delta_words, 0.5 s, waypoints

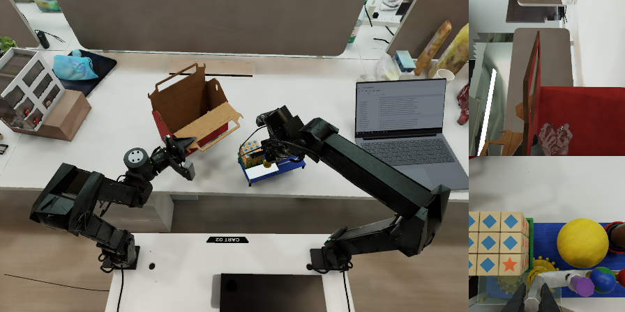R 117 682 446, -17 86 48, 94 -1 35, 12. L -117 705 495, 75 -1 66, 0 100 2, 3. Camera 869, 1 85 53, 100 -2 0

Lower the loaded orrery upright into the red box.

R left 17 up 136 tipaway 2 ccw 10 tipleft 1 close 12 L right 16 up 4 near 8 tipnear 1 ccw 1 tipright 1 close 3
